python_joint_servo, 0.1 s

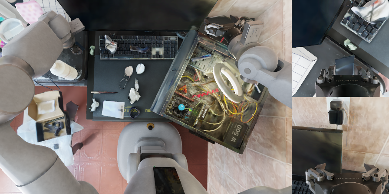R joints -121 -45 67 106 128 -3 29, 657 -221 312, 80 12 -59, 16 -99 1, 102. L joints 133 65 -36 -69 -89 25 33, 587 408 112, 13 13 -98, -81 -56 -18, 52. Camera 295 74 971, 5 -2 -100, 2 -100 2
right.servo_j([-2.109, -0.789, 1.174, 1.845, 2.231, -0.053, 0.511])
right.gripper.move(0.102)
left.servo_j([2.318, 1.129, -0.622, -1.204, -1.558, 0.434, 0.570])
left.gripper.move(0.052)

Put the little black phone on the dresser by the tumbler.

left.servo_j([2.311, 1.113, -0.629, -1.204, -1.640, 0.524, 0.434])
left.gripper.move(0.011)
